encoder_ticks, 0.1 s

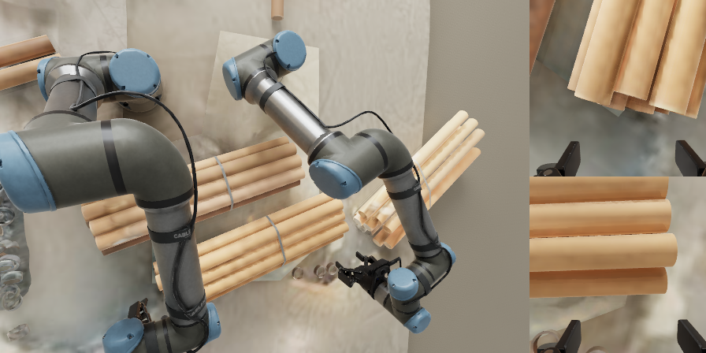R joints -254 -138 -41 -107 93 -166, -732 -307 175, 30 1 -95, 3 -100 0, 88. L joints 86 -117 -79 -79 99 245, -641 351 170, 7 -19 -98, -94 -34 0, 88. Camera -180 260 1061, -18 -34 -92, -22 -90 38
-844,479,1578,832,3108,154,88,3029,716,1155,1144,3179,4840,88

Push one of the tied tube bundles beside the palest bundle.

-847,470,1584,830,3104,135,88,3031,715,1148,1151,3180,4843,88
